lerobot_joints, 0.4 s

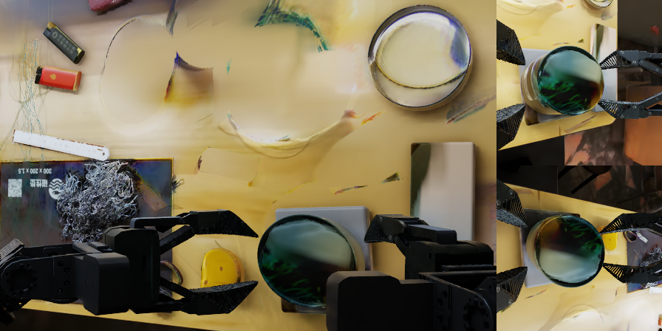R joints 12 -38 35 -120 18 26 51, 209 -38 57, 0 64 -77, 100 0 0, 51. L joints 7 59 -41 -120 2 19 -38, 210 97 63, 0 -65 -76, -100 0 -1, 50. Camera 297 -196 718, 3 42 -91, 1 -91 -42
{"right_j1.pos": 12.1, "right_j2.pos": -38.5, "right_j3.pos": 35.5, "right_j4.pos": -119.6, "right_j5.pos": 17.7, "right_j6.pos": 26.0, "right_j7.pos": 50.6, "right_grip.pos": 54, "left_j1.pos": 6.7, "left_j2.pos": 59.4, "left_j3.pos": -41.2, "left_j4.pos": -120.4, "left_j5.pos": 1.7, "left_j6.pos": 19.2, "left_j7.pos": -38.2, "left_grip.pos": 53}

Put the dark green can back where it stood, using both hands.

{"right_j1.pos": 9.9, "right_j2.pos": -36.4, "right_j3.pos": 37.0, "right_j4.pos": -118.7, "right_j5.pos": 18.7, "right_j6.pos": 27.6, "right_j7.pos": 51.3, "right_grip.pos": 53, "left_j1.pos": 4.4, "left_j2.pos": 55.8, "left_j3.pos": -42.9, "left_j4.pos": -119.4, "left_j5.pos": -0.2, "left_j6.pos": 21.6, "left_j7.pos": -39.4, "left_grip.pos": 53}
